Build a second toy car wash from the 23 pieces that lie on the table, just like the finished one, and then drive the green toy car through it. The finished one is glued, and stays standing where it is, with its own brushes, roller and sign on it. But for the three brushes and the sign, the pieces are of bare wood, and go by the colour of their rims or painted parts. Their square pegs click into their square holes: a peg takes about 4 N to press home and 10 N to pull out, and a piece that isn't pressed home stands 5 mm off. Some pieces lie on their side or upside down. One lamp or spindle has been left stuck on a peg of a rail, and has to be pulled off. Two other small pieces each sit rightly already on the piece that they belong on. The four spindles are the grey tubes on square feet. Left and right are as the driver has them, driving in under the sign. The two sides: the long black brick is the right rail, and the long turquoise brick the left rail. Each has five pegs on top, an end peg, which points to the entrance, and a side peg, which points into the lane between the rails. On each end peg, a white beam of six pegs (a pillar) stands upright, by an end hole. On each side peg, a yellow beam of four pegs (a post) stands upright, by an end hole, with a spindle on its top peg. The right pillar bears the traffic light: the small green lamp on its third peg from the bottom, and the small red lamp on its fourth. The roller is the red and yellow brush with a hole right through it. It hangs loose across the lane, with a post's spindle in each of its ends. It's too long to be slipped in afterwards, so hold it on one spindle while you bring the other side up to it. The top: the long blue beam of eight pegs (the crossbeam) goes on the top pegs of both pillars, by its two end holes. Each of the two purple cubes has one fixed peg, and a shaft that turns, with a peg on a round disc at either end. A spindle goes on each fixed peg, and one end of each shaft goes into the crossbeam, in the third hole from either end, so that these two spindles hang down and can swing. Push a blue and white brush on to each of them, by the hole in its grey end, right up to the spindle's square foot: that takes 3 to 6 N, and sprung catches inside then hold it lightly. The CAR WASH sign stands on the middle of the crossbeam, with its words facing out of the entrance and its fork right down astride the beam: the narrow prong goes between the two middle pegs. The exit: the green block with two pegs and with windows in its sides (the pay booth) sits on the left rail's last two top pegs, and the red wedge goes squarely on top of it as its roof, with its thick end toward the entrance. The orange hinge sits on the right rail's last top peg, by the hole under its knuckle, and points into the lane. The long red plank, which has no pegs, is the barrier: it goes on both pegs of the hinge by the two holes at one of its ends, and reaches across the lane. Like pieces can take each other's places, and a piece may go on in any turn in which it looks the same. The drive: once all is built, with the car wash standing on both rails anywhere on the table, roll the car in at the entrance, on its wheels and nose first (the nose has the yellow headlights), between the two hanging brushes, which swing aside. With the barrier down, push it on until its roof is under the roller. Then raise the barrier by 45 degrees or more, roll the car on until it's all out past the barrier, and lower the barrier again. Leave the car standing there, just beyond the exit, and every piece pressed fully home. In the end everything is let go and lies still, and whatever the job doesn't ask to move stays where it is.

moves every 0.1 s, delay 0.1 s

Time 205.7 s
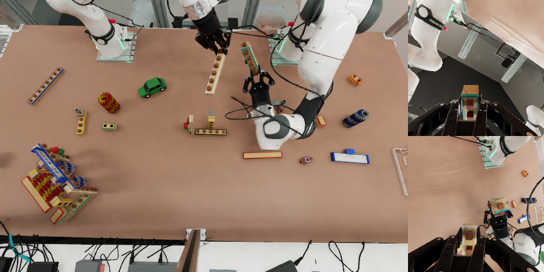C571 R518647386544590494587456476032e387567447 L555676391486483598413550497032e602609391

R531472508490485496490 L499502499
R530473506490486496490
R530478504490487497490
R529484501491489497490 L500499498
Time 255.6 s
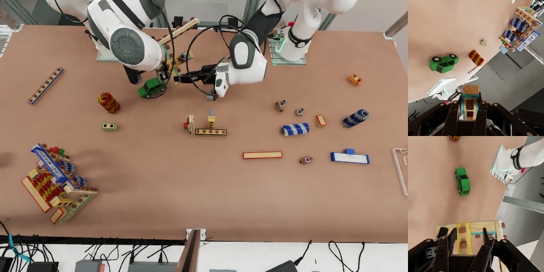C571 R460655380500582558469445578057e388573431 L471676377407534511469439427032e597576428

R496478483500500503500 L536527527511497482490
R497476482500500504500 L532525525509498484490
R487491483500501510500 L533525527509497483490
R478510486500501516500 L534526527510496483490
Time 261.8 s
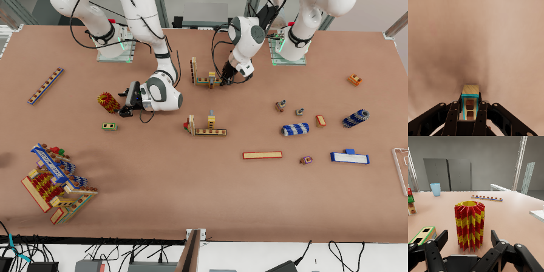C571 R384720369404526511512499599088e427605429 L523733409469595502498501400032e588576436

R486502500 L501501501
R488502502 L501501501
R492502503 L501500501
R492502503e506503508
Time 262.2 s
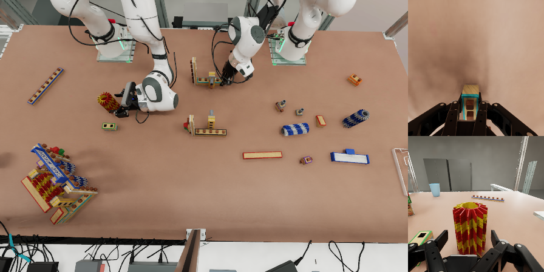C571 R380721369404526511511500599088e428605430 L523733409469595502497501400032e588576436

R492502502e507504509
R492501501
R492502502
R491503502
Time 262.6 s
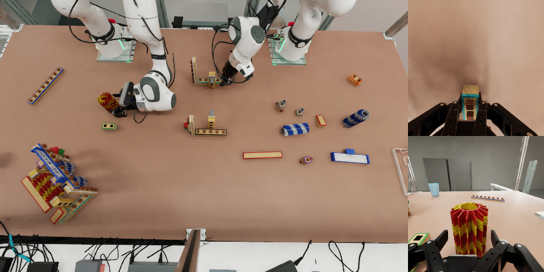C571 R378721369404526511511500599088e429605431 L523733409470595502497501400032e588576436

R493502502
R495501501e504503505
R498500501e504503505
hold
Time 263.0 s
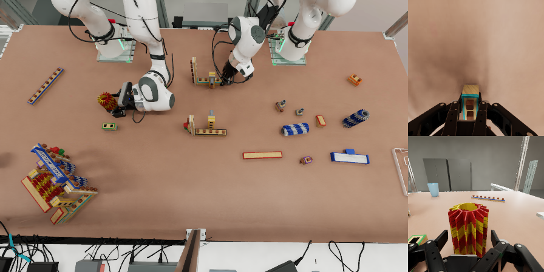C571 R376721370404526511511500599088e429606432 L523733409469595502497501400032e588576436

hold
hold
hold
hold
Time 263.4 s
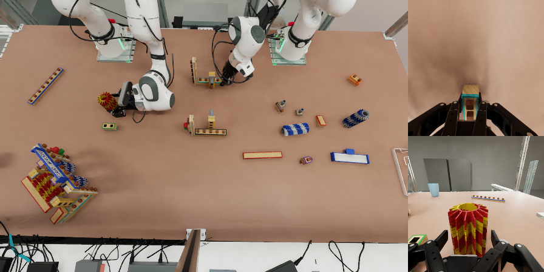C571 R376721370404526510511500599088e430606433 L523733409469595502497501400032e588576436

hold
hold
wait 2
R500500500500500500460
R500500500500500500460
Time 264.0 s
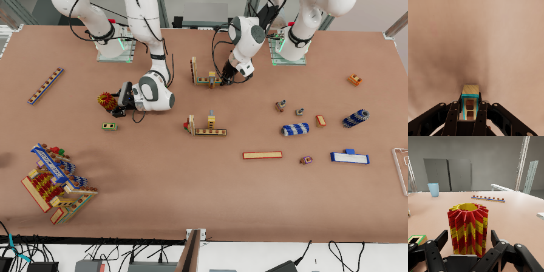C571 R376721370404526511511500599088e430606433 L523733409469595502497502400032e588576436

R500500500500500500460
R500500500500500500460
R500500500500500500460
R500500500500500500460
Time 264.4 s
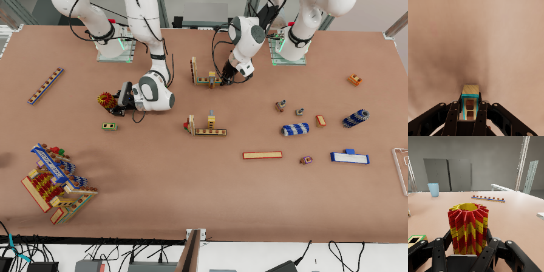C571 R376721370404526511511500599070e430606433 L523733409469595502497502400032e588576436

R500500500500500500460
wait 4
R501483500
R501466500
R504444499
R508426500
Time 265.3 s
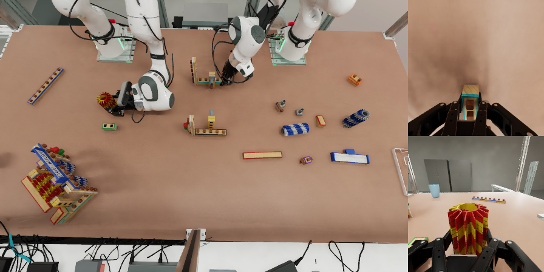C571 R376717369404525511511500599070e429603435 L523733409469595502498502400032e588576436

R512417500503500496490
R513415499506499493490e454436519
R512418499511498488490e443434515
R510421499515497485490
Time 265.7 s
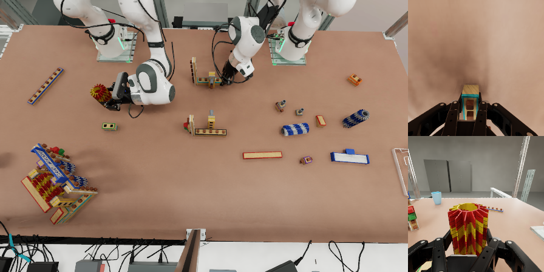C571 R381695367405528512511495599070e421591440 L523733409469595502498502400032e588576436

R509424498518496482490
R510425497519496481490
R520431492518495481490
R530435485517494481490
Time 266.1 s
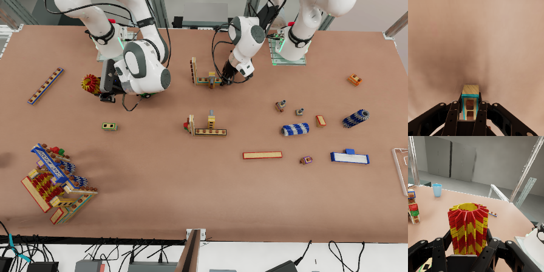C571 R385676367411542517505473596070e407578443 L523733409469595502498502400032e588576436

R539449480515493483490
R544463479513494485490
R543476481511495488490
R544484481511496489490
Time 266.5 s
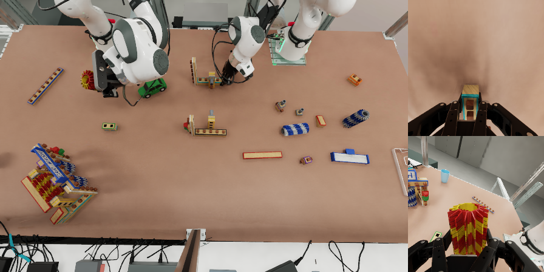C571 R397665362419556517490459591070e400573443 L523733409469595502498502400032e588576436

R544489480511496490490
R542492479511496491490
R544493478511496491490
R546493479511495491490
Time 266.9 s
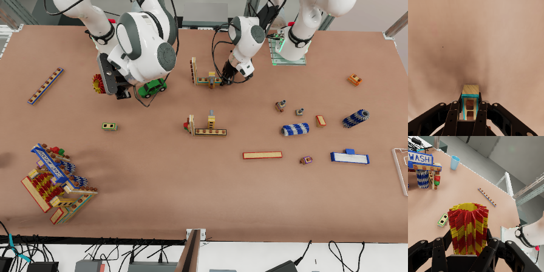C571 R409664359426565518478451584070e403576441 L523733409469595502498502400032e588576436

R545492480510496491490
R546492482509495490490
R547492483510495490490
R545492484509495490490
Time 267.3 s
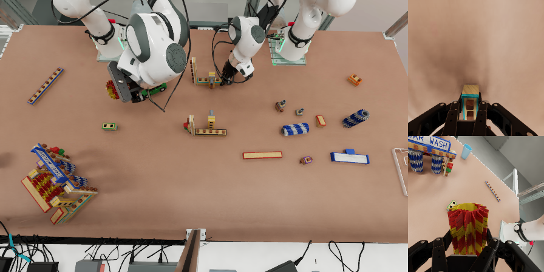C571 R423665356433571520466446577070e409581437 L523733409469595502498502400032e588576436

R546491485509494489490
R547492486509493488490
R545492487509493489490
R546492489509493489490
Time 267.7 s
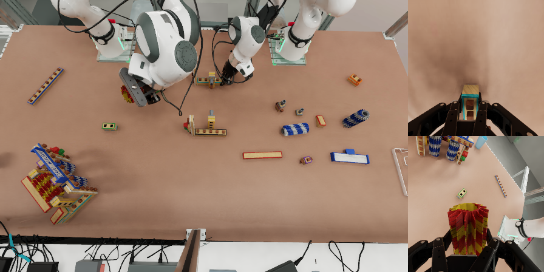C571 R437665354441578521452445569070e413586433 L523733409469595502498502400032e588576436

R547492490509493488490
R545493491508493489490
R545493493508492488490
R546493495508492488490
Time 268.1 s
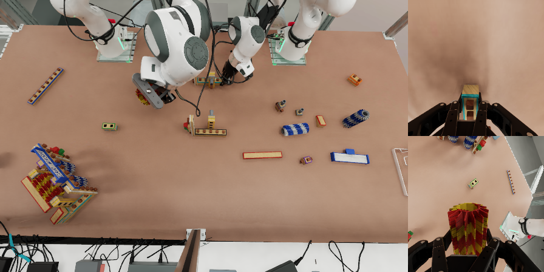C571 R451665353450583523439447559070e415590429 L523733409469595502498502400032e588576436

R544493496507492488490
R544492498507492488490
R544492500506491487490
R542492501506491488490
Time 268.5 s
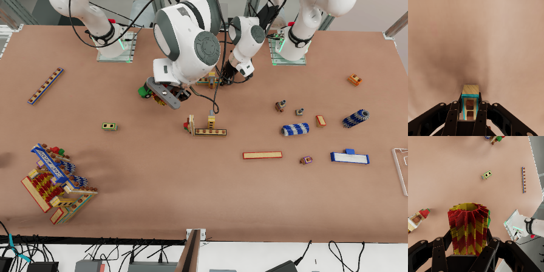C571 R466665355459588524427452549070e418595426 L523733409469595502498502400032e588576436

R542492503506491487490
R543492505506491487490
R541493505505491487490
R541493507504491486490
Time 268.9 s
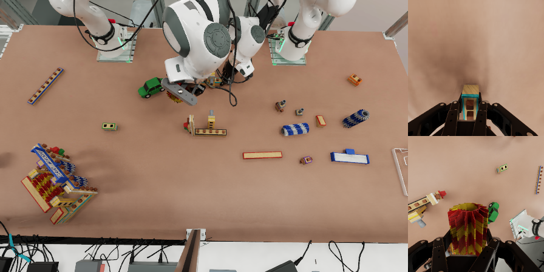C571 R479665359468591525416460537070e419598425 L523733409469595502497502400032e588576436

R542493508504490485490
R540493509504491486490
R539497511503490486490
R539502513503490485490
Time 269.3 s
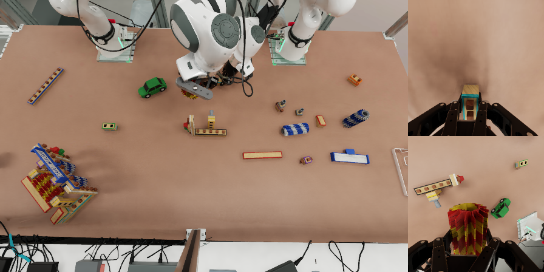C571 R491665364477594526408471526070e421599425 L523733409469595502497502400032e588576436

R536505513502491485490
R529515514503490486490
R522522516502490486490
R516524517503490486490e485476509
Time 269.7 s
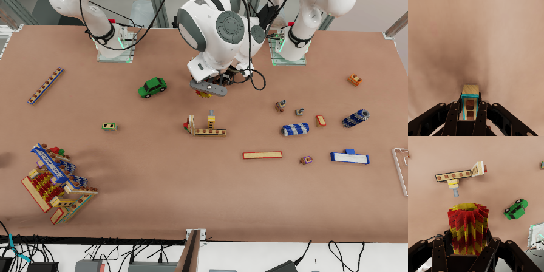C571 R504672367488596524402485514070e421598427 L523733409469595502498502400032e588576436

R509527518503491487490
R504527518503492488490
R501525516503494490490
R498513512502496492490
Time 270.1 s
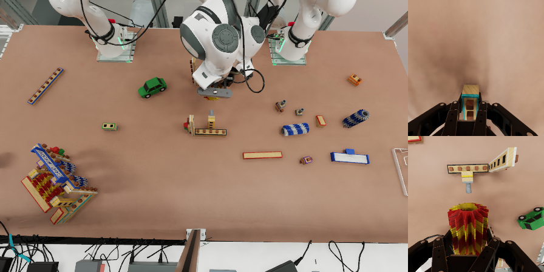C571 R508685370497597524400496504070e420596429 L523733409469595502498502400032e588576436

R498509509502498495490
R499505507502500496490
R501504505502501497490
R502504504
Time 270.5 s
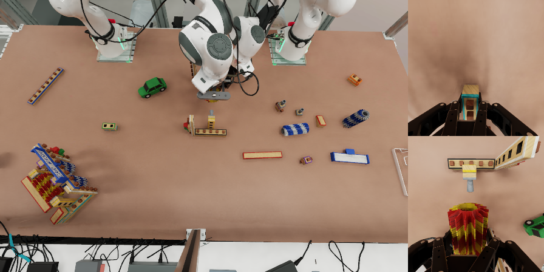C571 R508691372499597525400498502070e420594430 L523733409469595502498502400032e588576436

R502502503
R502501502
R502501501
R503501500
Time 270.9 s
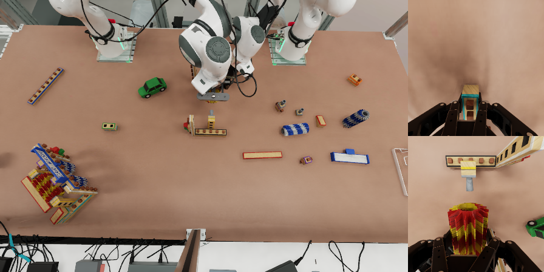C571 R508694373499597525400498503070e420594430 L523733409469595502498502400032e588576436

R503502499
R503503499
R503501499
R504499499
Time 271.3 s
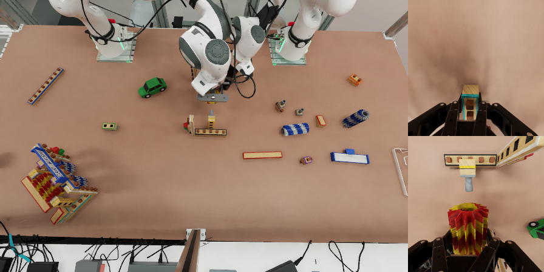C571 R508697373499597525400498503070e420595430 L523733409469595502498502400032e588576436

R504496499
R504494499
R504493499
R504493499
R503493498
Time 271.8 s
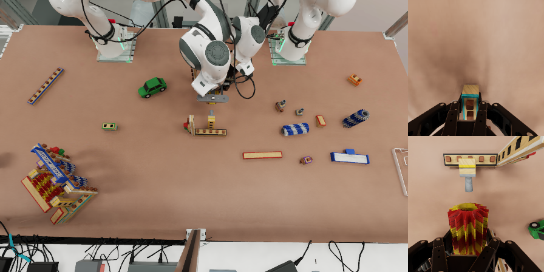C571 R508697373500597525400499503070e420595429 L523733409469595502498502400032e588576436

R502493498
R501494498
R500495499
R500496500
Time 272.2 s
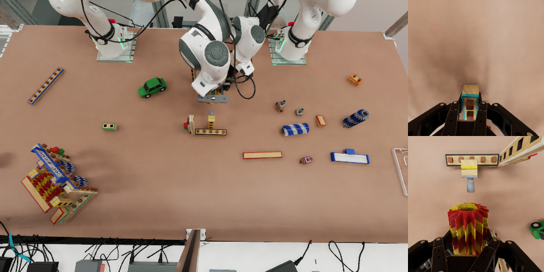C571 R509696372501597526400501504070e420595429 L523733409469595502498502400032e588576436

R499498502
R499499502
R498500502
R498500502
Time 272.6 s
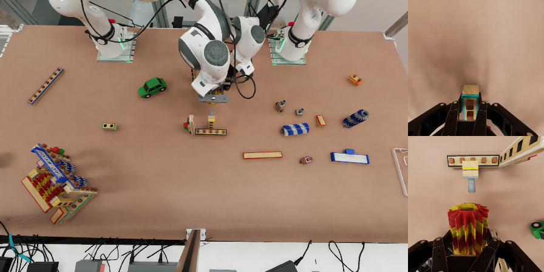C571 R509695373502597526400501503070e420595429 L523733409469595502498502400032e588576436

R498500501
hold
hold
hold
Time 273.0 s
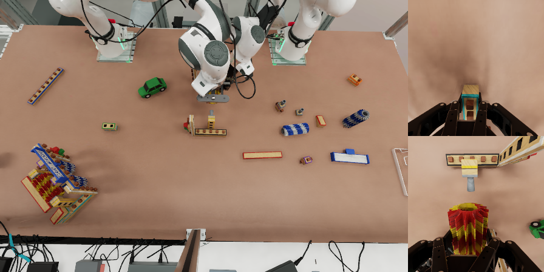C571 R509695373501596527400500503070e420595429 L523733409469595502498502400032e588576436

R500509500 L500498501
R500518501498500501490 L500495502500500501490
R500526502 L500492503
R500533502497500500490 L500490504500500502490
R501530501496500500490 L500490504
R502527501497499500490 L499490502
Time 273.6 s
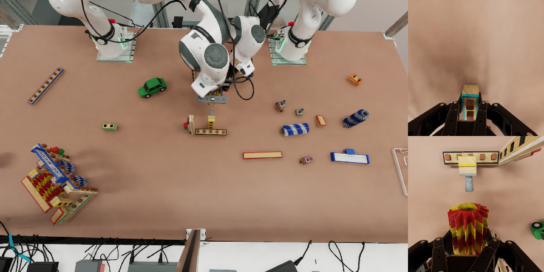C571 R508701374501597526400500504070e420596429 L524732410470595503497502400032e589576437

R502523500 L498491501
R502522499 L497492500
R502522498 L496493500
R502519498 L496493500
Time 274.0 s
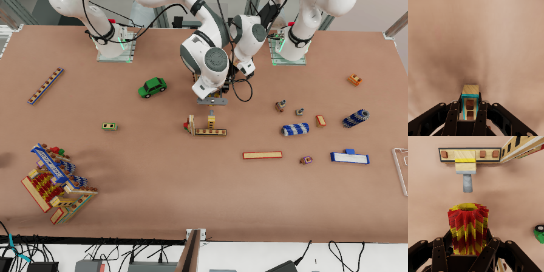C571 R508705374500597526400499503070e421597429 L524732411469595503497502400032e590575437

R502518498 L497494500
R503518498 L498495500
R503516498 L499497500
R503514497
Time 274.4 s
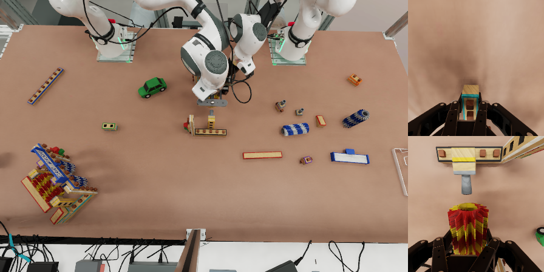C571 R508708374500597526400499503070e422598428 L523730411468595502498502400032e590575438

R503512496
R503510494
R503509493
R503509493
